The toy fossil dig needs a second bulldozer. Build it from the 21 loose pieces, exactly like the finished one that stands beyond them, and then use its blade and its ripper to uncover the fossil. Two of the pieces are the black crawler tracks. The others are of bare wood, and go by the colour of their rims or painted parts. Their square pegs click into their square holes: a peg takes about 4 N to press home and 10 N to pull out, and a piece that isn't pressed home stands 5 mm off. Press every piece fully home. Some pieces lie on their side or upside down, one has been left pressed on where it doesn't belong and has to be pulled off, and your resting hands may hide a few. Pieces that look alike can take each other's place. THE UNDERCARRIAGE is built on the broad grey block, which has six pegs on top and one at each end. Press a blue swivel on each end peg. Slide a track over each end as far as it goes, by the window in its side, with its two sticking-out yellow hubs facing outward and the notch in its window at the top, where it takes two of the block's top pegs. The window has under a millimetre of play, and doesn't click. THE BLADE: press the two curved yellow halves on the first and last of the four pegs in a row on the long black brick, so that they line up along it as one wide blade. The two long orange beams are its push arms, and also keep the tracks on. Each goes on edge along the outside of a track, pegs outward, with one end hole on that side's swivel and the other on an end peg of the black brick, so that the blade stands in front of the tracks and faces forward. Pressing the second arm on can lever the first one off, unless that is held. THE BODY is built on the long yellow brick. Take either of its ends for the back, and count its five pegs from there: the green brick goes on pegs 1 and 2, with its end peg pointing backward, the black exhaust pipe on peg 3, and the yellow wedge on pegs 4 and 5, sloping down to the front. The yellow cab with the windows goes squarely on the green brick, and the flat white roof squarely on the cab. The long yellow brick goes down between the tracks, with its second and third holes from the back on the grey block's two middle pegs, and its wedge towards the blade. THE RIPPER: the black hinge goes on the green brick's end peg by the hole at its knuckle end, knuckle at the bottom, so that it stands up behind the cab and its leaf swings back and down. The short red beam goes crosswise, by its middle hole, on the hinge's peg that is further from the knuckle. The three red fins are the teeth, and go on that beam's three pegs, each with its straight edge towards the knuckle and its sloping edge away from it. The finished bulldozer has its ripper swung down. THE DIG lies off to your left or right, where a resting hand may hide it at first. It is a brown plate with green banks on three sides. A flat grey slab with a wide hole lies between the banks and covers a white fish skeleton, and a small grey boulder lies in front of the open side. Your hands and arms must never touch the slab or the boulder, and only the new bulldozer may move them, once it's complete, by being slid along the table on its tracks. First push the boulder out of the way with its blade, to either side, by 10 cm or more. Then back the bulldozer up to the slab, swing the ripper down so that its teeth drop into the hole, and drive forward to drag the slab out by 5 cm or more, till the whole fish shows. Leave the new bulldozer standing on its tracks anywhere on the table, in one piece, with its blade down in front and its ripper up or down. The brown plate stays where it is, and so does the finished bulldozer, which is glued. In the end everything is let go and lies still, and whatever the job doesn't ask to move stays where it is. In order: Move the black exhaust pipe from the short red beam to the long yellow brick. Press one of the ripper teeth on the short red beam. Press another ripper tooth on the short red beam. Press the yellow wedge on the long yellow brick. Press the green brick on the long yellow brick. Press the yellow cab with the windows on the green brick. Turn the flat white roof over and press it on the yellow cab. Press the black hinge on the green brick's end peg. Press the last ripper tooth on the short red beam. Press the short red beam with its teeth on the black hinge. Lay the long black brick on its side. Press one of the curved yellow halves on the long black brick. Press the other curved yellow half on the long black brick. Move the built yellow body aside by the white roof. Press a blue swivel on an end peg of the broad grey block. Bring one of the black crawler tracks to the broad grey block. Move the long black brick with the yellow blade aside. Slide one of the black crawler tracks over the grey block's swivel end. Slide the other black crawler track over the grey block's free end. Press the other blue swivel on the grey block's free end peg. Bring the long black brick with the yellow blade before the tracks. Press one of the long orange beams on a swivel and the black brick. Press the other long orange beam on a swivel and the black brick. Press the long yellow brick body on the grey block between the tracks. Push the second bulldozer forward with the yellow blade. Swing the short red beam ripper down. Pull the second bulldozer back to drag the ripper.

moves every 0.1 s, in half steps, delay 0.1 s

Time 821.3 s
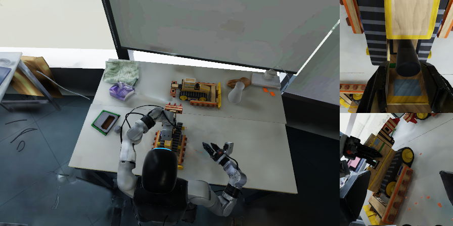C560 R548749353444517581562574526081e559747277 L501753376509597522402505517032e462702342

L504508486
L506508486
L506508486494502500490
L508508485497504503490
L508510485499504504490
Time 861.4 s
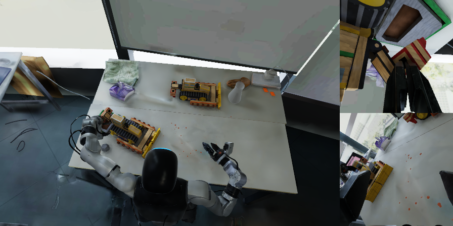C560 R548749353445517581562574526081e559747277 L407752387498582557400501495000e422695323

L482516508
L485520507
L489520504
L492520502
L494516500
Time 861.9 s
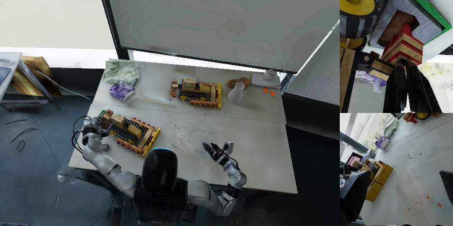C560 R548749353445517581562574526081e559747277 L406757388498582558400500496000e422699325

L494514500
L494508500
L494508500
L494490500
L493474498
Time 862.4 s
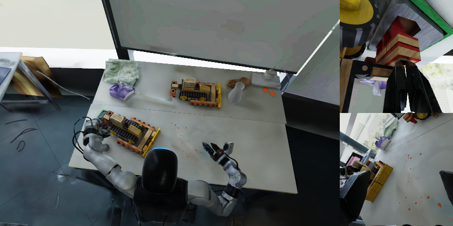C560 R548749353445517581562574526081e559747277 L406760389498581558400501495000e422700325

L492442496
L489422493
L488448489494496502500
L485482486494496502500
L486502488496496501500
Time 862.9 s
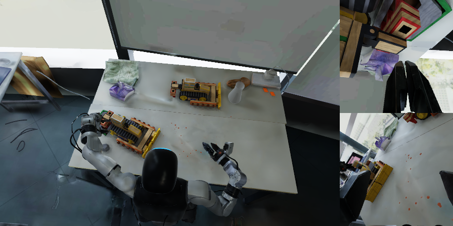C560 R548749353445517581562574526081e559747277 L406748389498581559400501495000e423695324

L492500494
L494500496
L494500496
L495500497
L493498498
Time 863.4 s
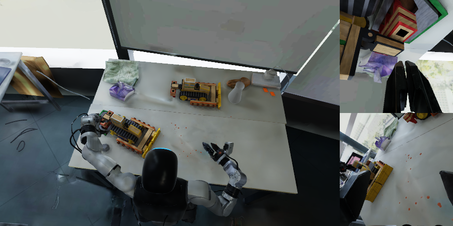C560 R548749353445517581562574526081e559747277 L406748389498581558400501495000e423695324

L493498498
L492498496
L492500496
L495500497
L495498497
L495500497
L507464521509492501500
L521430546520486502500
L534402560528480497500
L536396560529476493500
L535398550526470490540
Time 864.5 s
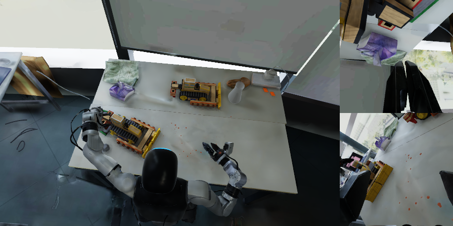C560 R548749353445517581562574526081e559747277 L409736396491574567401500487000e425692325

L536400545523466486540
L535412531518462484540
L535422522515460481528
L532440509508460479515
L534454502503460478505
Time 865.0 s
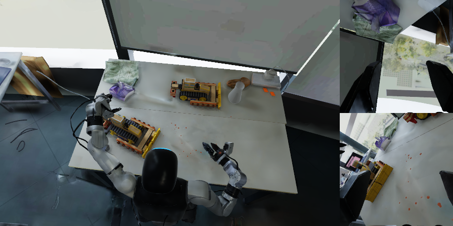C560 R548749353445517581562574526081e559747277 L416718404478566572408510462056e430687328

L533470491499460477500
L532482483495462477500
L538500475488466475500
L541512470484468476500
L543524463480468477500
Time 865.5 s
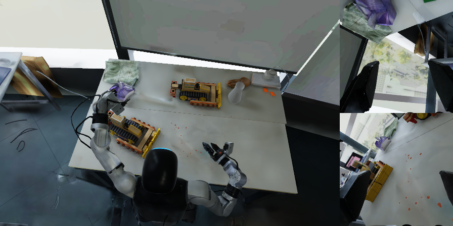C560 R548749353445517581562574526081e559747277 L423715401467573560425519437059e433686329

L543536457476470478500
L543546452472472479500
L544552448470476478500
L540552447470478480500
L539548452474482483500
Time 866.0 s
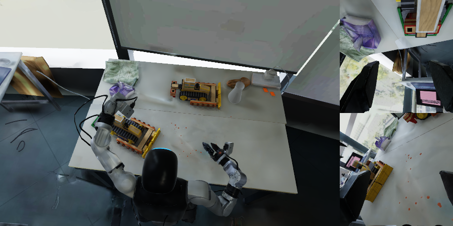C560 R548749353445517581562574526081e559747277 L431724392468587537443513419059e433687330

L531540459477486486500
L524532465482490489500
L521526472485492492500
L518520477487494494500
L511516482490494495500
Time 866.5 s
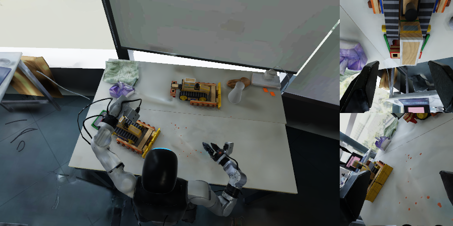C560 R548749353445517581562574526081e559747277 L436732384472594521451504413059e433688330

L510514484492496494500
L510512486492498496500
L508512487492498496500e506488498
L508510487494498496500e508486498
L506510487494496496500
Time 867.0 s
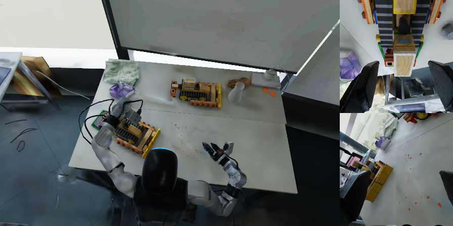C560 R548749353445517581562574526081e559747277 L438735381473595514454500411059e433688331

L503508491494498496500
L503500497
hold
hold
hold
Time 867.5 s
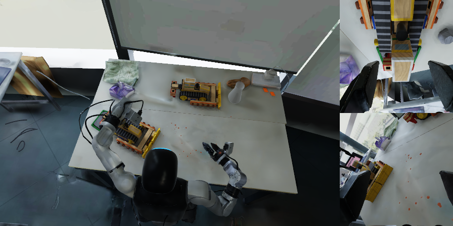C560 R548749353445517581562574526081e559747277 L439737380474596512454499411059e434687330

hold
L496510499504496499500
L494522500506494498500
L488540502
L487550504
L487536506
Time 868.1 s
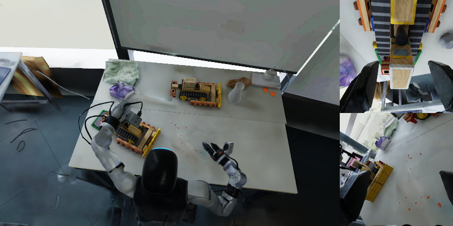C560 R548749353445517581562574526081e559747277 L438741380476596512457500410059e433689330

L490530507
L490528507
L488530508
L490522507
L494518506501502502490
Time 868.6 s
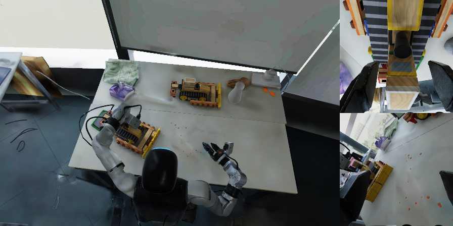C560 R548749353445517581562574526081e559747277 L436749380476596512457500410059e433692332

L493516504501502502490
L493516504501502502494
L493512504
L493512504
L493512504
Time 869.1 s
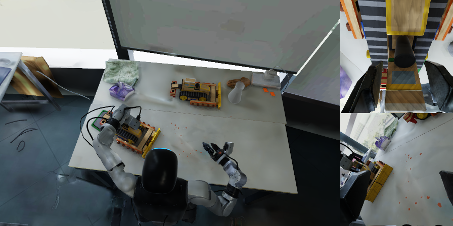C560 R548749353445517581562574526081e559747277 L436753381476596512457500410049e433694333

L493508504
L495504504
L497500503503500501460
L497500503501500502460
L496500501501500502466
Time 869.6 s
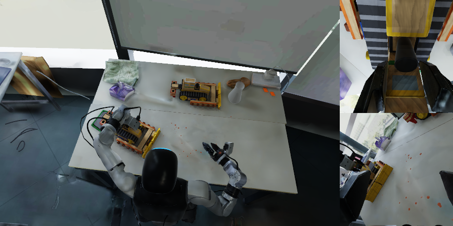C560 R548749353445517581562574526081e559747277 L435754382476596512456501410033e433695333

L496500501501500502470
L496500499501500502470
L496500499501500502470
L496500499
L496500499
L496500499
L496500499
L496500499
L496500499
L496500499
L496500499
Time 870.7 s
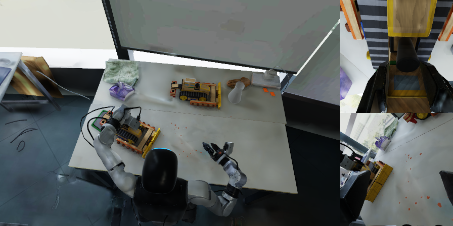C560 R548749353445517581562574526081e559747277 L435754382476596512456500410032e433695333

L496500499
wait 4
L513504494499500498490
L527506487497502497490
L543508482496504493490
L554512478493508490490
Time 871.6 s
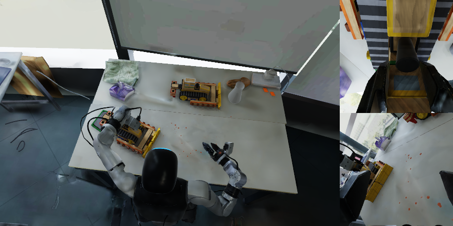C560 R548749353445517581562574526081e559747277 L435754381474596513458501409032e433694333

L561512474493510490490
L566510470493508492490
L567510468493508492490
L567508468494506494490
L565508468494506494490
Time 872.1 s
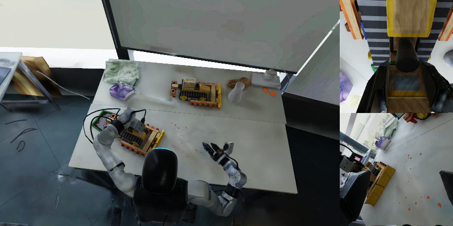C560 R548749353445517581562574526081e559747277 L441754378475596512458501409032e433693332

L565508467494508494490
L551508475494508494490
L547508476494508494490
L547508476494506494490
L548508474494506494490
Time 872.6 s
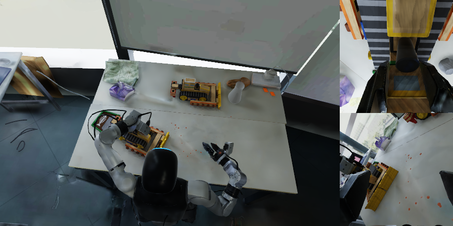C560 R548749353445517581562574526081e559747277 L449754374475596512458501409032e435691333

L541508478492508494490
L538508480492508496490
L536508482494508496490
L539508479494508494490
L539508479494508494490
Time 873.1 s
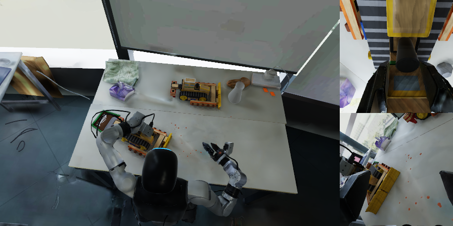C560 R548749353445517581562574526081e559747277 L452754372474596512458500409032e437690334

L541508478492508494490
L536508480492508496490
L529508484494508494490
L525508486494508494490
L523508486494508494490
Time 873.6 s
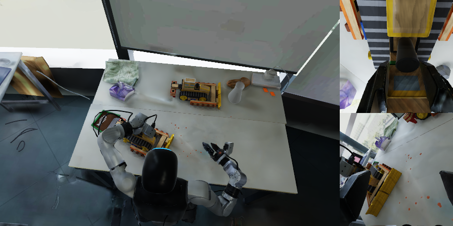C560 R548749353445517581562574526081e559747277 L455754371475596512458500409032e438690334

L523508486492508496490
L523508486492508496490
L523508486492508496490
L521508487494508494490
L521508487494508494490
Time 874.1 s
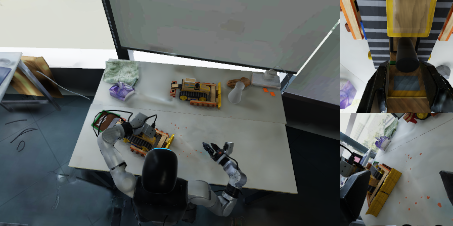C560 R548749353445517581562574526081e559747277 L455754371474596512458500409032e438690334

L523508486492508494490
L524508488492508496490
L522508489492508496490
L523508486492508494490
L521508487492508494490
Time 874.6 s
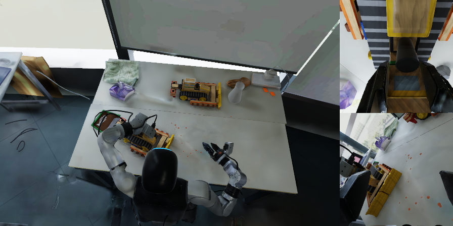C560 R548749353445517581562574526081e559747277 L455754371475596512458500409032e438690334

L521508487492508494490
L513506489495506497490
L506504492497502499490
L501504496
L497502497500500500490
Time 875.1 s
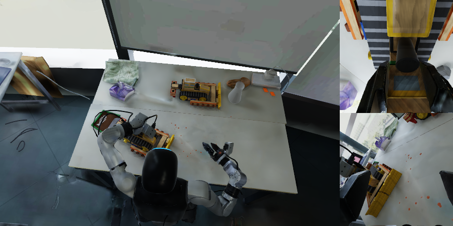C560 R548749353445517581562574526081e559747277 L455754370475596512457500410032e438690334

L499504496500502500530
L501504496498500501530
L503502495497500499525
L508500498497502499506
L508500499
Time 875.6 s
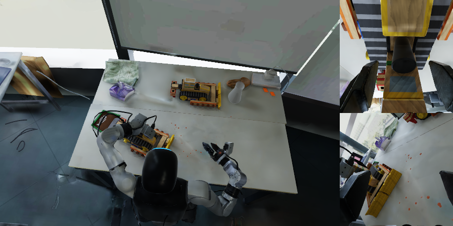C560 R548749353445517581562574526081e559747277 L454755370475596512457500410060e438690334

L508500499
L508500499
L508500499
L508500499
L513482496
L517462494
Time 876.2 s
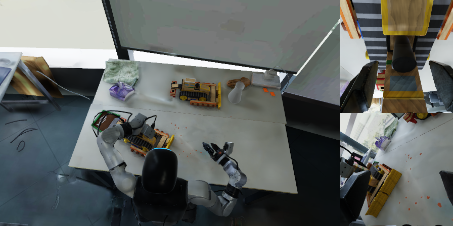C560 R548749353445517581562574526081e559747277 L454754370474596512457500410060e438689334

L524440490
L529430486
L529430484
L527434485
L526454469
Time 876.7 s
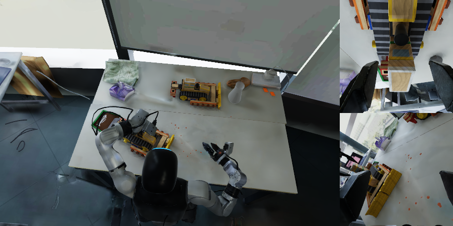C560 R548749353445517581562574526081e559747277 L457741369474596513457500410060e439683331

L526472458
L524488450
L518494465
L514496472
L513494475e506480487
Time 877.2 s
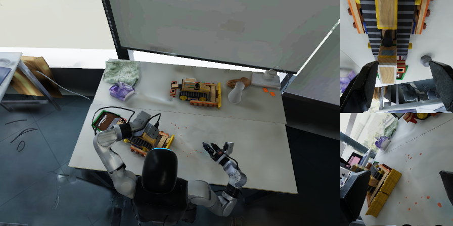C560 R548749353445517581562574526081e559747277 L460736361474596512457499410060e439679328

L515494474e508478487
L511498475
L509504476
L510500480
L510498480
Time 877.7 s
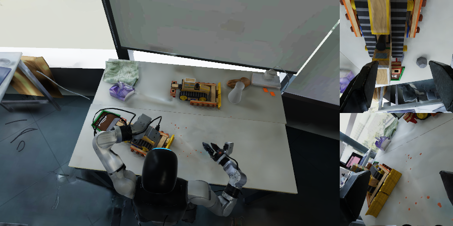C560 R548749353445517581562574526081e559747277 L462735357474596512457500410060e439676326

L511496482
L510498486
L508498493
L508500498
L508498498
